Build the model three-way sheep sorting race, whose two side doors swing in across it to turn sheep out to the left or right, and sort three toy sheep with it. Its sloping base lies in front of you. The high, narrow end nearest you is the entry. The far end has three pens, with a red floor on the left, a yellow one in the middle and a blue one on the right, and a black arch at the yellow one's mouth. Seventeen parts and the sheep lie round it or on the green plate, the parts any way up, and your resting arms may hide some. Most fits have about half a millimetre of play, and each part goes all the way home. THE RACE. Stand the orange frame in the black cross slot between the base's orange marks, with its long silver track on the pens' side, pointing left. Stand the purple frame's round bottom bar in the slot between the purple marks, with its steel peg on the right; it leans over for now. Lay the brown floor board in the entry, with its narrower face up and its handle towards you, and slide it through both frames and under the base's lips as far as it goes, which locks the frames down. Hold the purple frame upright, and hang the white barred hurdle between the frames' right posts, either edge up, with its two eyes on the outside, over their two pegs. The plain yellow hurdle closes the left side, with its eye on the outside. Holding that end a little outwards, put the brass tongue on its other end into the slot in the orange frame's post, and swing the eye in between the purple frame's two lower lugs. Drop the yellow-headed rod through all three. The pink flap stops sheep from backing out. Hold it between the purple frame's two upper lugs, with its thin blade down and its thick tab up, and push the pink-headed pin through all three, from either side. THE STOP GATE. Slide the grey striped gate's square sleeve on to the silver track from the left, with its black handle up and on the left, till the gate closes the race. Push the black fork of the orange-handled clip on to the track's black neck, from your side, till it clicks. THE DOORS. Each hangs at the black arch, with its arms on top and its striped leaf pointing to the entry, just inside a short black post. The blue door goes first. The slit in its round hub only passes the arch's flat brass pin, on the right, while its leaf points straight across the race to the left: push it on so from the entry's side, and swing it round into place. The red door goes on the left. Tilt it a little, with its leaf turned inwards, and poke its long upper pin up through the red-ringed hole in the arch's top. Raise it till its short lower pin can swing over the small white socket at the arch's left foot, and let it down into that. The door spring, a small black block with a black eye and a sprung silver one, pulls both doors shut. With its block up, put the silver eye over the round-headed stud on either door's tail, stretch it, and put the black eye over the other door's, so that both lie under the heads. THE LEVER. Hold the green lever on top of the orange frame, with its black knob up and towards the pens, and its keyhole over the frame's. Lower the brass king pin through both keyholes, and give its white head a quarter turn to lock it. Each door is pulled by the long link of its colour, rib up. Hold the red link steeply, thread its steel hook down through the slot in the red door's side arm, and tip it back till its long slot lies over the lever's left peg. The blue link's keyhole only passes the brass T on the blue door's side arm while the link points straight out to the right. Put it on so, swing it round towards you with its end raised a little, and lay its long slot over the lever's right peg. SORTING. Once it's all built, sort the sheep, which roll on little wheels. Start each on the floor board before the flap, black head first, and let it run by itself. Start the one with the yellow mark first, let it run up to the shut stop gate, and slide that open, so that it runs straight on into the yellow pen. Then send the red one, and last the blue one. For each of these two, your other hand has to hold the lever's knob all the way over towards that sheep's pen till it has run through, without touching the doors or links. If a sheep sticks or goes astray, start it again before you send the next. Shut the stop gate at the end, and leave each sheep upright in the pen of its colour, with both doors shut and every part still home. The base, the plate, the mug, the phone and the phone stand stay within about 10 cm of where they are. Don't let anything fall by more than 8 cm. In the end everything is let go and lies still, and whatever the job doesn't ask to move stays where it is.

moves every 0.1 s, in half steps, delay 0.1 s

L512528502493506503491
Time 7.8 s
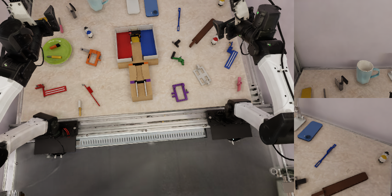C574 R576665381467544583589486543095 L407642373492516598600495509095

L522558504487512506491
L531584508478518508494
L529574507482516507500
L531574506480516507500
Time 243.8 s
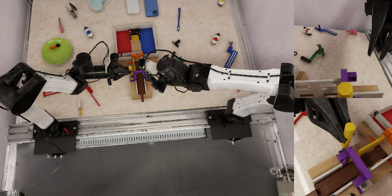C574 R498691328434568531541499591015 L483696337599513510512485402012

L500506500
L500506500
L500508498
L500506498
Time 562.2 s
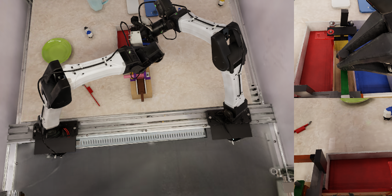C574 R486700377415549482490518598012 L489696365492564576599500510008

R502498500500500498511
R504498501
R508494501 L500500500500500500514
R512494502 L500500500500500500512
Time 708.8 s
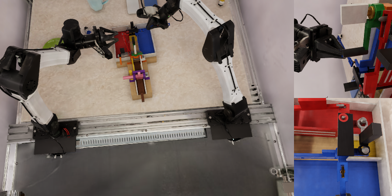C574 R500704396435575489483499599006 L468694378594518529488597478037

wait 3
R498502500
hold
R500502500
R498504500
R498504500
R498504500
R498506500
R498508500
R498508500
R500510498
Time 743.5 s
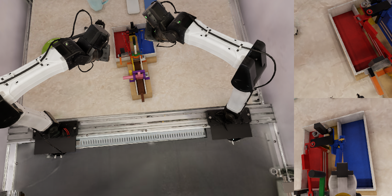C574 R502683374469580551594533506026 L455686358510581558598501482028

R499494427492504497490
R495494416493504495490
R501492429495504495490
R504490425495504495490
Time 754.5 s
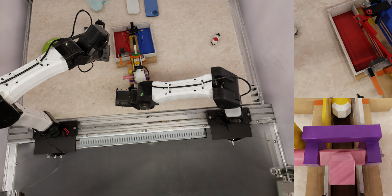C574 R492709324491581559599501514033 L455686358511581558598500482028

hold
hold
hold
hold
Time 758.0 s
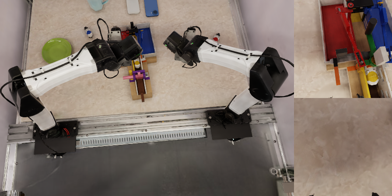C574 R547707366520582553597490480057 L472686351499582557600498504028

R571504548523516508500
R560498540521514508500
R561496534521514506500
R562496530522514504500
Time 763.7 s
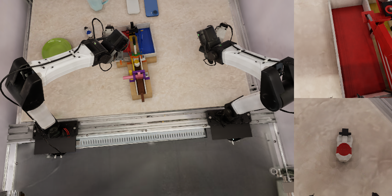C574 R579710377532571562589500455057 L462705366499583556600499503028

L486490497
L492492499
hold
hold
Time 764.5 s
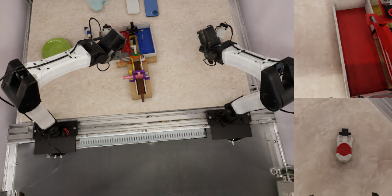C574 R579710377532571562589500455057 L460703366499582557600498504028

hold
hold
hold
hold
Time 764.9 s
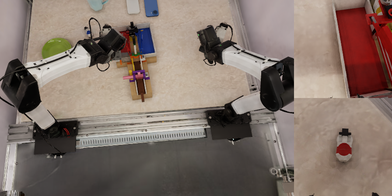C574 R579710377532571562589500455057 L460703366499582557600498504028

hold
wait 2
R505508519502504502500 L505480483
R512516537504508503500 L508456465
R513520549504510503500 L509438453
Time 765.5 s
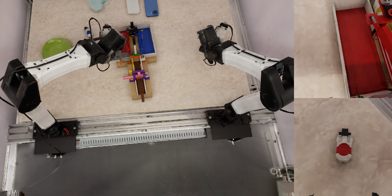C574 R580710377532571562589500454057 L460703365499582557600498504028

R513528559504510503500 L507438463
R510526565506506503500 L501444482504496499500
R508522565509504504500 L491466496504494501500
R508522558509502504500 L490480500504494503500
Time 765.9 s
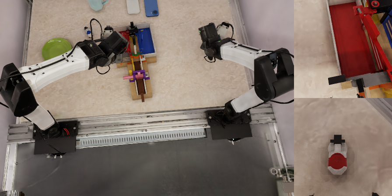C574 R584716382536572558586498449057 L463698360501583556600498501028

R499512549508500503500 L491482502504494501500
R498510544508500503500 L493480505504494501500
R498508542508498503500 L495480505504494499500
R499508536508498501500 L497482506
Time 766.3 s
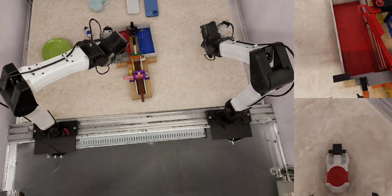C574 R586719386537572558585499448057 L462697359499583556600499503028

R500510533506498501500 L497490504
R498510530506498501500 L498496500
R499512528
R501514527
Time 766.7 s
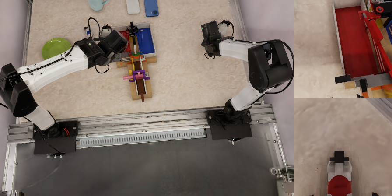C574 R587721388537572559585499448057 L461696360499582557600499504028

R503514527504500503500
R502512523
R498510520
R494504519
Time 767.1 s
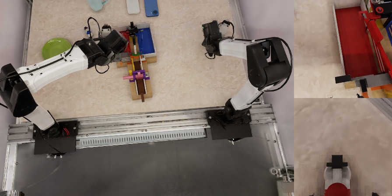C574 R588723390537572559585499447057 L461695360499582557600499504028

R494502519
R495504517
R495504517
R495502515
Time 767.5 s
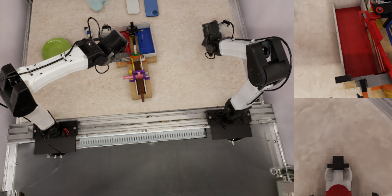C574 R588723390537572559585500448057 L461695360499582557600499504028

R497496514
R498494510
R499496504
hold
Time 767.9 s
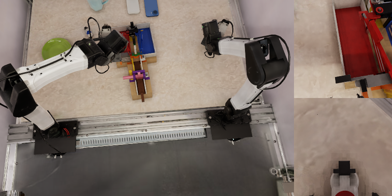C574 R587723392536571560585501448057 L461695360499582557600499504027

hold
hold
R500502498498500498460
R500502498498500498460
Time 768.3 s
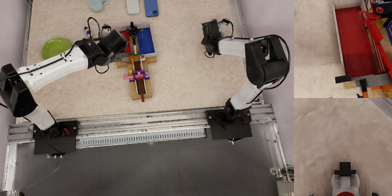C574 R587723392536571561585501448051 L461695360499582557600499504027

R500502498498500498469
R500502498498500500489
R500502498498500500489
R500502498498500500489
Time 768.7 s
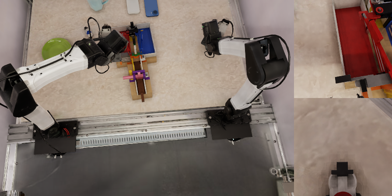C574 R587723392536571561585501448025 L461695360499582557600498504027

hold
hold
hold
R501502496
R501502496
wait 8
R502482490494502499490 L510502502494518501500
R505462483490502498490 L521502506488534500500
R481444482490498500490 L527498509484546497500
R455428490497494504490 L528492515485550495500
R445426502505494507490 L527486517489544492500
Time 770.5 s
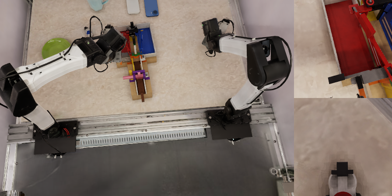C574 R587721390537575555586495448025 L463697360505585552600498492027

R426436503506492511490 L532478516494544491500
R421450496504492511490 L532478514494544491500
R412454492504490513490 L530476516496546489500
R431460498506492511490 L524478515498534489500
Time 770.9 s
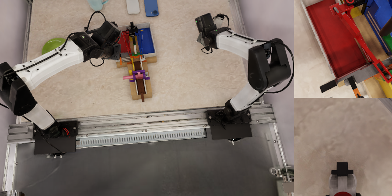C574 R575713389532577556589496455025 L466695362519588545596493472027

R430462493504492511490 L522480514500536490500
R427464491504494511490 L524476513502538490500
R411462486502490513490 L525470517503542486500
R426470492504492513490 L523470518504532489500
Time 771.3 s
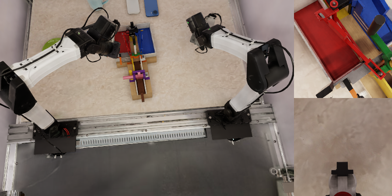C574 R567710387527578556592497460025 L466694362526588540591491461027

R430478485502494511490 L523468518506534487500
R433484479498494510490 L525468517506536487500
R416480472498492510490 L525466517507540485500
R428482481501492508490 L521468518507532485500
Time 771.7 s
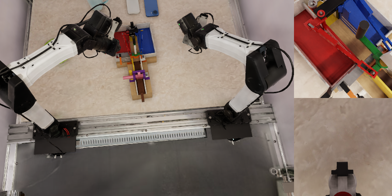C574 R556707384522579557594499466025 L468692364535586536585487448027

R431484475499494508490 L521468516509534485500
R434486470497494508490 L522468514511536486500
R421482463497492508490 L521462516511538484500
R434484472499494508490 L519464518511530486500
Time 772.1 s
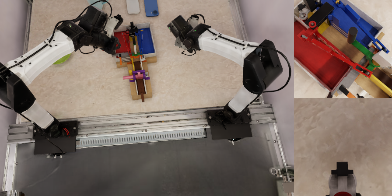C574 R546705380517581556596500472025 L469689365543584533576485437027

R435484466499494508490 L519462520513528484500
R440486460497494508490 L517464519513526486500
R427482452495492507490 L514462521513528484500
R438484462497492506490 L512466521511522486500
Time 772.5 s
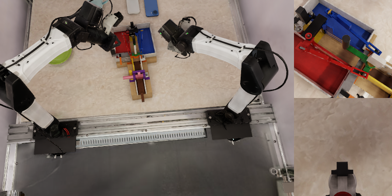C574 R535702373512583555598500479025 L469686367551580530568484428027

R441484459497494506490 L513472517508516489500
R448486454495494505490 L514482511506512491500
R438482442495492505490 L515486507503510492500
R430478430495490505490 L513488506503508492500
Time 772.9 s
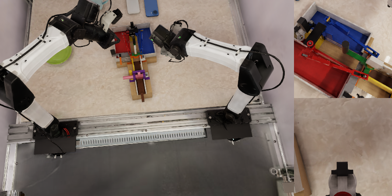C574 R528700367509584554599500484025 L469684368554579530564484425027

R430478426495490505490 L513488508503506494500
R438480426493492503490 L511490508503506494500
R461488448495496503490 L508494510
R465486447495496503490 L505504507
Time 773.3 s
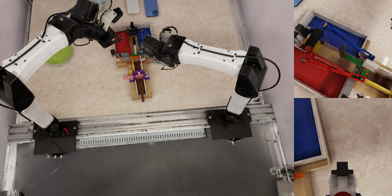C574 R517697356503585552600501493025 L470681368557576530562484423027

R467486439496496501490 L502512502
R457480427494492501490 L500512500
R449476413495490503490 L500508500
R455478410494490501490
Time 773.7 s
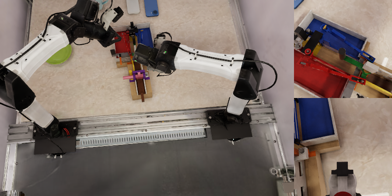C574 R511694347500586550600501498025 L471682369558576529561484422027

R463480412494492501490
R476486441496496499490
R479488439496496499490
R479488435496494499490
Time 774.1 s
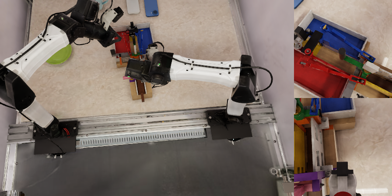C574 R505691334497588548600500506025 L471682369558576529561484422027

R474484430496492501490
R462484422495488503490
R453486422495488503490
R463492444497492504490
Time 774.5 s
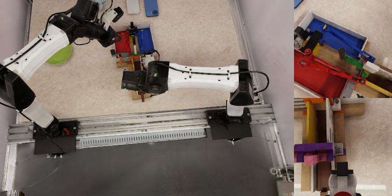C574 R501689324494588546599500513025 L471682369558576529561484422027

R462510475
R464522506
R460532519499506504490
R461538521499506504490
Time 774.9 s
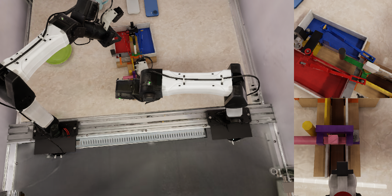C574 R495690319493589545599500517025 L471682369558576529561484422027

R472528517501504506490
R478522510501502508490
R480522507501502508490
R487524506501502506490
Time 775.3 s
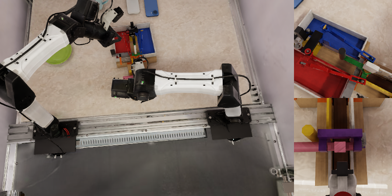C574 R493694321494589545599499515025 L471682369558576529561484422027

R493530505
R497534506
R497532506
R499532506
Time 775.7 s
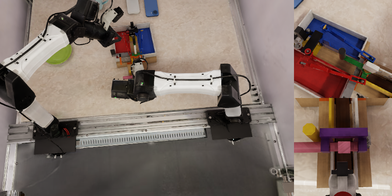C574 R492697321493589545599500515025 L471682369558576529561484422027

R499528506500500500490
R501524506
R499518506
R499516506
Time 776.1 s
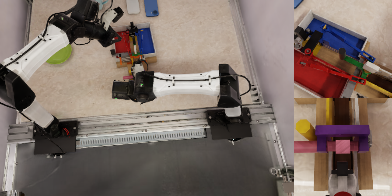C574 R492699321494589545599499515025 L471682369558576529561484422027

R499514504
R499512504
R499512504
R501512504
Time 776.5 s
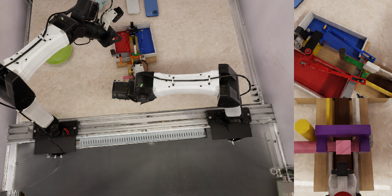C574 R492700321494589545599500515025 L471682369558576529561484423027

R499506504
hold
hold
hold
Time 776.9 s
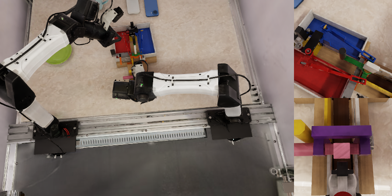C574 R492701322494589545599500515026 L471682369558576529561484423027

hold
hold
L522516512500500500507
L544530526500500498507
L546530529500500498505
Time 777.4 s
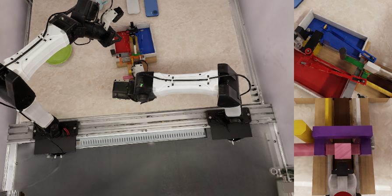C574 R492701322493589545599500515026 L471684370557577529561484423031

L551526532
L551508532505502493500
L542486528510502492500
L542492528510500492500
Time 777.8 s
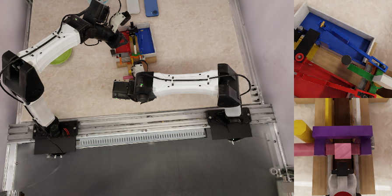C574 R492701322493589545599500515026 L477693374556579526561482423034

L538498523507500493500
L535494521507500493500
L533498520505500493500
L529496518505500495500
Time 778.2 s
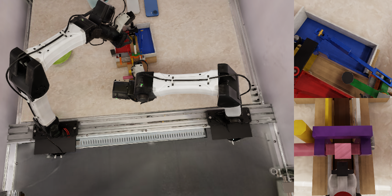C574 R492701322493589545599500515026 L481697375556578526561482423034

L527490517507500493500
L528488515507500493500
L526488513507500493500
L524490513507500495500
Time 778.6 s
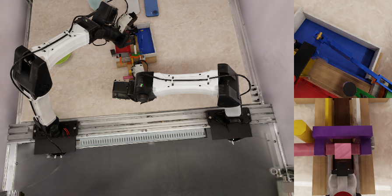C574 R492701322493589545599500515026 L483699376557578527561482423034

L524494513505500497500
L523496510
L520492512505500495500
L517484509505500495500
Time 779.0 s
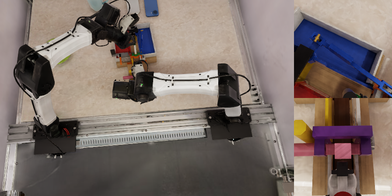C574 R492701322493589545599500515026 L484701377556578526561482423034

L517478509505500495500
L515480509505500495500
L513480508505500495500
L513480506505502495500
L513480506505502495500
L513480506505502495500
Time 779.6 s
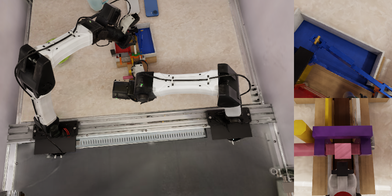C574 R492701322493589545599500515026 L485701377557578527561482423034

L509484504
L506492501
hold
hold
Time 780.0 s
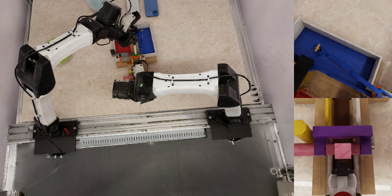C574 R492701322493589545599500515026 L486699378558576528560483422034

L500500498498500500471
L500500498498500500471
L500500498500500500482
L500500498500500500494
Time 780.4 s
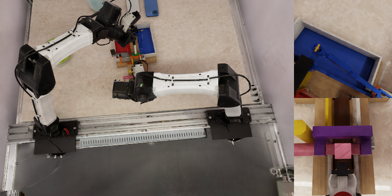C574 R492701322493589545599500515026 L486699378558576528560483422012

L500500498500500500494
L500500498500500500494
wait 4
R498500500 L491500502500488502490
R498502500 L485500505499474504490
R498504500 L479500504499466506490
R498506500 L475500502499462506490
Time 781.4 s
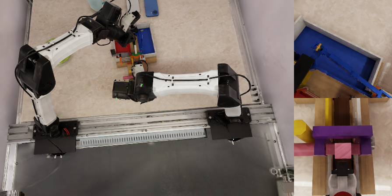C574 R492701322493589545599500515026 L486699378557577530564482425012

R500506498 L474500499501460506490
R500508498 L472500499501458506490
R500510500 L470500498501458506490
R500510500500500500490 L470500497499458506490
